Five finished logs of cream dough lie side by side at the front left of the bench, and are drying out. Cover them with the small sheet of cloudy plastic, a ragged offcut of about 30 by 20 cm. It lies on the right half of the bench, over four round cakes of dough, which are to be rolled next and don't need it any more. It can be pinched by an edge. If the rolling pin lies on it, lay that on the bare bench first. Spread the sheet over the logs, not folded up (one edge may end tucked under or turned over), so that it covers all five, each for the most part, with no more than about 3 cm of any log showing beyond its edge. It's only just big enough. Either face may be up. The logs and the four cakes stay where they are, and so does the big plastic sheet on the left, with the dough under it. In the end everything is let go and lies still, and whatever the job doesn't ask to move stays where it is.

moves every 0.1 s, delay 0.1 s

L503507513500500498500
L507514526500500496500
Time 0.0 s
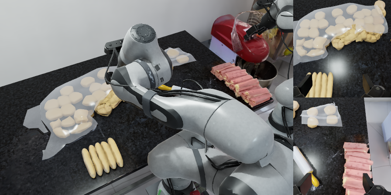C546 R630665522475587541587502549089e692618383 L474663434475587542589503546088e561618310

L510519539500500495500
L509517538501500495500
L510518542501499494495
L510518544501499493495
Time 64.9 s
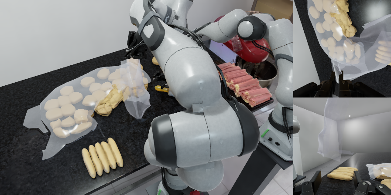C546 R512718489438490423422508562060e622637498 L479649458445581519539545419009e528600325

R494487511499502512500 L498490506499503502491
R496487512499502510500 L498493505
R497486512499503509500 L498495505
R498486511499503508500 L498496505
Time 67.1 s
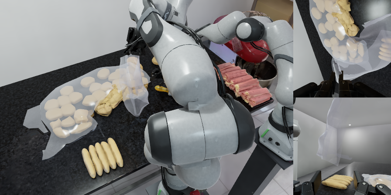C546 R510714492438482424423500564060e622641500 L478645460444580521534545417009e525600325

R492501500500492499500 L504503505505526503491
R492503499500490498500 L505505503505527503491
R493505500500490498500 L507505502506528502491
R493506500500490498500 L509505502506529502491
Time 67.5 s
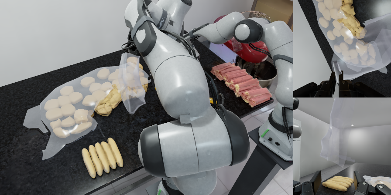C546 R507713492441482422420499560060e621643500 L478645463447577534514548414009e522603320

R494506501500490499500 L510505503506529503491
R494507501500489499500 L510504503506529503491
R494507501500489498500 L511504504506529503491
R493507502500490498500 L512503504506529503491
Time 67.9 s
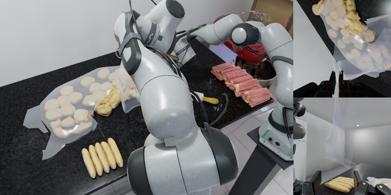C546 R505712492446481418416499555060e618648500 L478645464455574550491552415009e516609312

R493507502500490498500 L512503504507529503491
R494507502501490498500 L513502505507529503491
R494507502501490498500 L513502505507529503491
R496508501501491498500 L513501503506522502491
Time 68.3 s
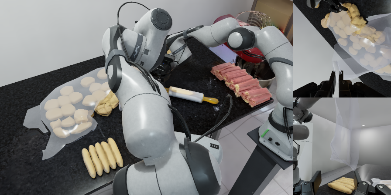C546 R502712492452481415413499549060e615653500 L479646466468571562468554422009e508616307

R498508501501493498500 L512499501505515502491
R501509501501495498500 L511498500504509502491
R502508501501496498500 L509497500504506502491
R503507501500496498500 L507498500503504501491
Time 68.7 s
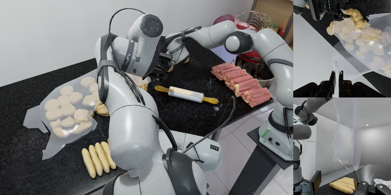C546 R501713492455481413411499546060e614658500 L480646467475570567459555428009e503621305

R502505500500497498500 L507499501503504501491
R501504500 L505499500502503501491
R500502499 L503500499
hold
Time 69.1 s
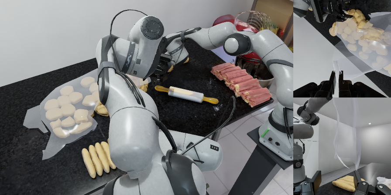C546 R502714493457482411410500543060e613660500 L482646467477568570456556430009e502622304

L498500498
L497500499
L497500499
hold
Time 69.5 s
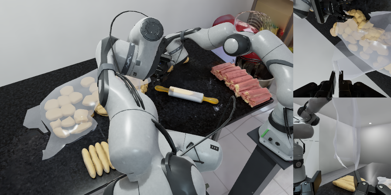C546 R502714493458482411410501543060e613661500 L483645467477568570455557431009e502623303

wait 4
R496494487
R492488474
R490486470
R486482462
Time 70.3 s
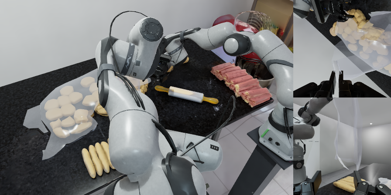C546 R501713490459481411409501542060e612659500 L482645467477568570455557431009e503623303

R484480459501503500500
R486482465501504501500
R486482463501504501500
R486483462501505501500
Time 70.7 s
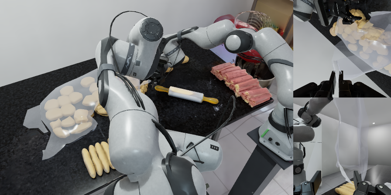C546 R497708479461482410408501540060e611653497 L482645467477568570455557431009e503623303

R489488471501505501500
R489491472501505501500
R489492474501505501500
R491494481501505501500
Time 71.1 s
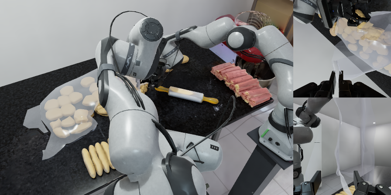C546 R494705470461482410408502540060e610648494 L482646467477568570455557431009e503622303

R491495481501505501500
R491495482501505501500
R490495483501505502500
R492496486501504502500
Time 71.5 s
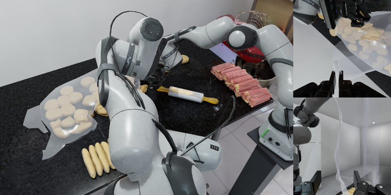C546 R492704465460482410408502540060e609646492 L482646467477568570455556431009e503622303

R492496487501504502493
R492496489501504501493
R492496489501505501494
R492496489501505501500
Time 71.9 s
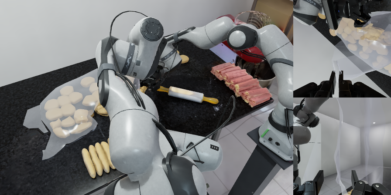C546 R491703461461482410408502540053e608645491 L482646467477568570455556431009e503622303

R492496489501504501500
R493496489501504502500
R494497492501504502460
R495498494501505502460
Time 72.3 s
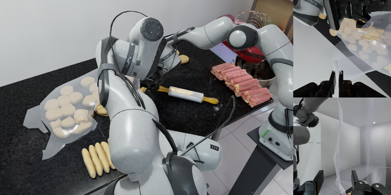C546 R490703459461482410408502540051e608644490 L482646467477568570455556431009e503622303

R496498497501505501460
R496498498501505501461
R496497498501504501471
R496497498501504501481
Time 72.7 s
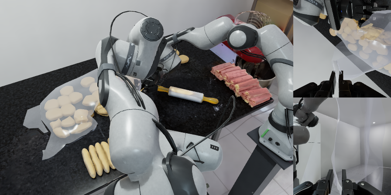C546 R489703458460482410409502540015e608644490 L482646467477568570455556431009e503622303

R498497498501503501490
R499498498501502501490
R500498498500501501490
hold
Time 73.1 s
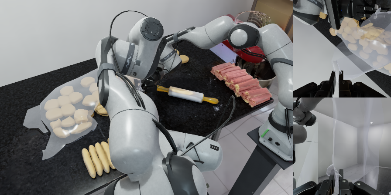C546 R488703458458483411410500543010e608642490 L482645467477567570455557431009e503622303

hold
hold
R499499501
R499499502
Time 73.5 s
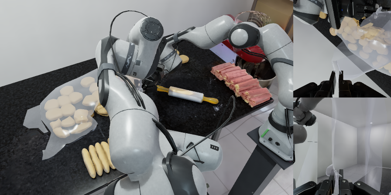C546 R489702457457483411410500543010e608642489 L482645467477568570455556431009e503622303

R499499502
R499499502
R499500502
hold
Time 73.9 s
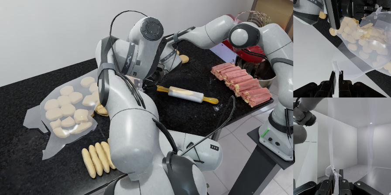C546 R488702457457482411410500543010e608642489 L482645467477568570455556431009e503622304

hold
hold
hold
hold
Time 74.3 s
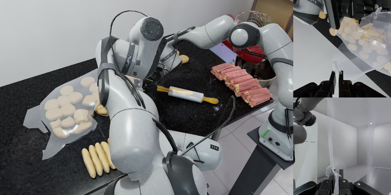C546 R488702458457482411410500543010e608642489 L482645467477568570455556431009e503622304

hold
hold
hold
hold
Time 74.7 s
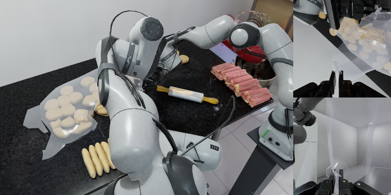C546 R488702458457482411410500544010e608642489 L482645467477568570455556431009e503622304

hold
hold
hold
hold
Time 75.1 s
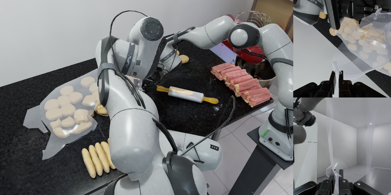C546 R488702458457482411410500544010e608642490 L482645467477568570455556431009e503622304

hold
hold
hold
hold
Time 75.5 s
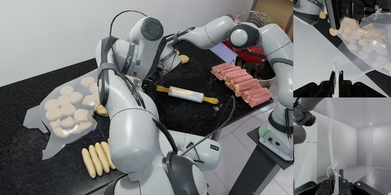C546 R488702458457482412410500544010e608643490 L482645467477568570455556431009e503622303

R502499493503501497490 L495504487500495495491
R502499486505501496490 L489508473500490491491
R502499484506502495490 L487509469500489490491
R502499478509503493490 L486512459500487489491
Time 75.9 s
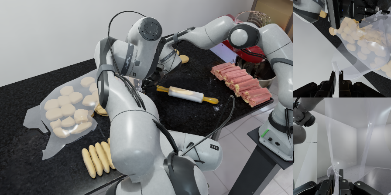C546 R488702457457482411410500544010e608642489 L480646465477568569462559429009e504623302

R502498475511503492490 L487515453500485487491
R503497478510503493490 L492515459499488488491
R504495477511504492490 L493517456499487487491
R504494477511505492490 L494519455499486485491
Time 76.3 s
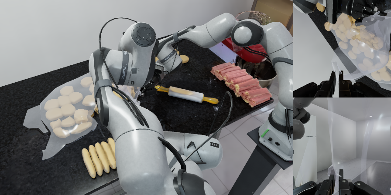C546 R487703451456491411410501544010e609636486 L474647454475570566479563425009e510629296

R504493481509505493490 L497519462499488488491
R503491479509505493490 L496519460499487487491
R502491478509506492490 L495519457498486485491
R502491481508506494490 L498518464498488487491
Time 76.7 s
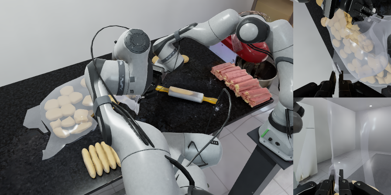C546 R488704446454501411411502546010e610629482 L469649444475573563497565424009e516636290

R502490479508506493490 L497518462499487486491
R502490477509506493490 L497519460499486485491
R502491481508505494490 L500518467499489487491
R503492478509506493490 L498518465500487486491
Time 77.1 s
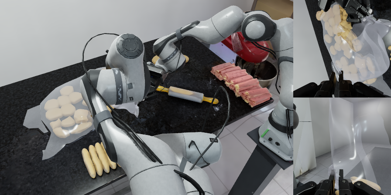C546 R488703441452509413412503548010e612623477 L465652433475577559515563424009e523641287

R503494477510506492490 L497518463501486484491
R505496480509505493490 L499516471501489487491
R506497477510505493490 L497515468501488486491e530513496
R507498477510506493490 L496516465501486485491e534511498
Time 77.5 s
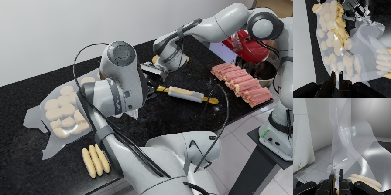C546 R487701435451518415414504551010e613618472 L462656422477580555533560427009e530645285

R507499481509505494490 L497514471501488487491
R508499479510505493490 L495516468501486487491
R508499479511506492490 L495518465500485485491
R508499484509505494490 L498515472500488488491e526504502
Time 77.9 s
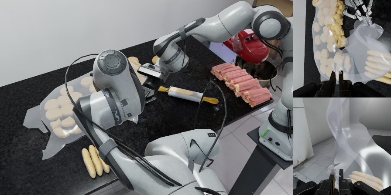C546 R486701429450526417415505553010e615613466 L459660413480583552550555433009e539646285

R508499482510505494490 L497516468501487487491e529502504
R509499481511506493490 L495517464501485485491
R509500485509505494490 L496515471500488488491
R510500482510505494490 L495517468499487487491
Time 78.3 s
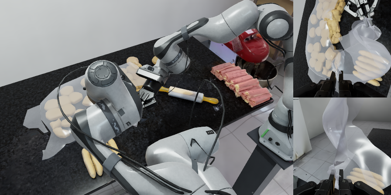C546 R486700423449535421417506556010e616610461 L457664404483584551565548441009e547647287

R510500482511505493490 L494519465499485485491
R511500487510504495490 L495515472499488487491e518491509
R511500484511504494490 L493518468499487486491e520487511
R512500483512504493490 L492521464498485484491
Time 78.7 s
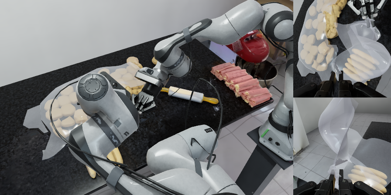C546 R485700418449542425419506559010e617607456 L456668396486586550577541451009e553647288

R513500479514504492490 L491526459497482482491
R513499477515504492490 L491528456497481480491
R513498477515504492490 L491529455497480480491
R513497477515504493490 L492530456497480480491
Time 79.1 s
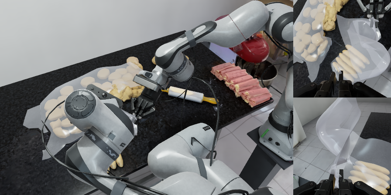C546 R485700411450552431422507562010e619605451 L454675385492587549590528465009e560645291

R513497478515503493490 L493530457497479480491
R513496479515503493490 L493531457497479479491
R512496478515503493490 L494532458497479479491
R512496478514504493490 L494532459497480479491
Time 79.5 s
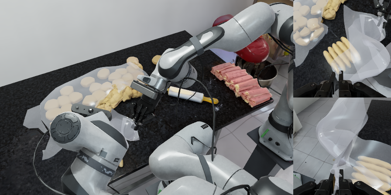C546 R486700403453564439424506565011e620604445 L452683373497588548598511485009e563641295

R511496485511503496490 L496523471497485484491
R511496486510503496490 L497522474498487485491
R510496489509502496490 L498520477498487486491
R510497489509502496490 L499520478498487486491
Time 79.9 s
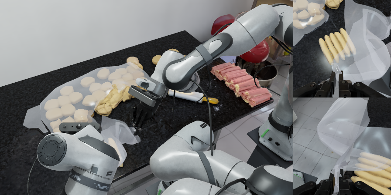C546 R487700397455572447426504568011e620603441 L450690364503588547600497500009e564635298

R509496492507502498490 L500515483499490489491
R507494493507502499490 L500513484499492490491
R506494495506502499490 L500511486499493491491
R505494496506503499490 L501511487499493491491
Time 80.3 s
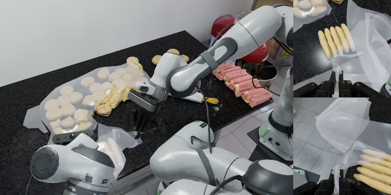C546 R488701393458576451427504568011e620603439 L450694359506588547599488510009e563632299

R504493497506503500490 L501510488499494492491
R502493499505503500490 L501509489499495493491
R502493501505503500490 L502508489499495493491
R502494501505503500490 L502508489499495493491
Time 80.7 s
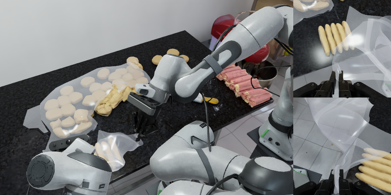C546 R489700391459579454427503569011e621602437 L449697356508588547597483515009e562630300

R501494501504502500490 L501507489500495494491
R502494501503502501490 L501505491500496495491
R502493503503502501490 L501503493500497496491
R502494504503502501490 L501502495500498497491
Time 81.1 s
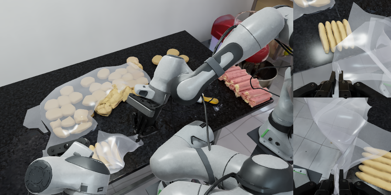C546 R489700390460580456428502569010e621602436 L450699355510587548596479519009e561629300

R502494504502502501490 L501501496500499497491
R502494504 L501501496
R502494504 L501501496
R503496503 L501501497
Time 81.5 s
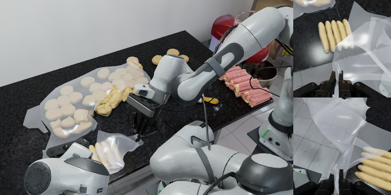C546 R488699390459580457429502570010e621602436 L450699354510587548595478520009e561629301

R503498502
R504501502
R504503502
R503504501
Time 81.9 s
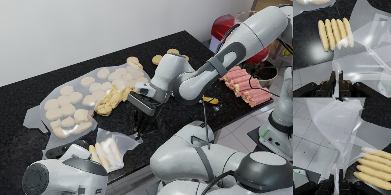C546 R489698390458580458429501571010e622601435 L450699353511587548595477521009e561628301

R501503501
hold
hold
hold
